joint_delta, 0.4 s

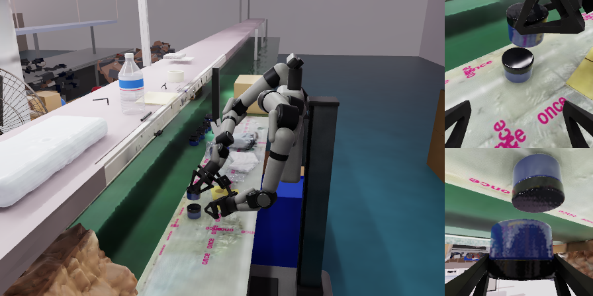R joints -51 -6 -86 -87 -92 -15 -58, 372 282 114, 58 40 -71, -57 82 0, 57. L joints -19 98 -78 -97 58 -56 -21, 272 374 93, 74 -52 -42, -57 -82 -1, 89. Camera 41 1729 834, 14 -93 -34, -99 -15 0

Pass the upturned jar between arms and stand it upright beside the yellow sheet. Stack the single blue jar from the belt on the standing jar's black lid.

R514444483561496511508488 L500500500500500500500501
